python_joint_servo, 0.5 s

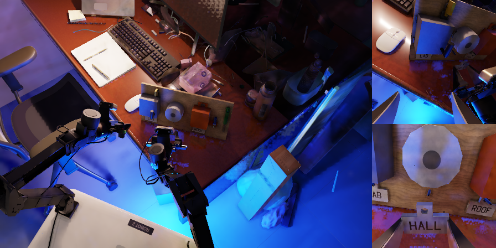R joints 50 122 64 40 39 4, 428 36 66, 95 17 -26, 20 -97 11, 55. L joints -13 63 48 -19 6 -22, 340 200 176, 75 -29 -59, -7 -93 36, 65. Camera -153 -269 1244, 47 19 -86, 37 -93 0
right.servo_j([0.873, 2.124, 1.111, 0.702, 0.675, 0.064])
right.gripper.move(0.055)
left.servo_j([-0.229, 1.095, 0.835, -0.335, 0.109, -0.385])
left.gripper.move(0.065)

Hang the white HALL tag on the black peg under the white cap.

right.servo_j([0.847, 2.211, 1.280, 0.518, 0.682, 0.251])
right.gripper.move(0.014)
left.servo_j([-0.135, 0.998, 0.637, -0.024, 0.118, -0.172])
